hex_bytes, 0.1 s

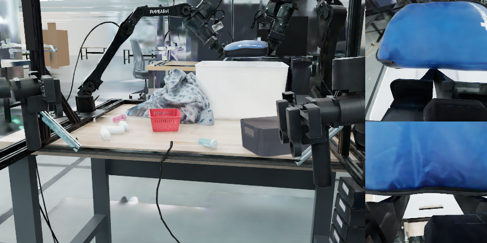R 359 52 1508, -32 94 9, 22 -2 98, 80. L 172 52 1543, 72 69 0, -17 18 -97, 0. Camera 316, 0 22 97, 100 0 0

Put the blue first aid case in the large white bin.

8087F87FF80C7FE80500080280B7F7800800800FFF
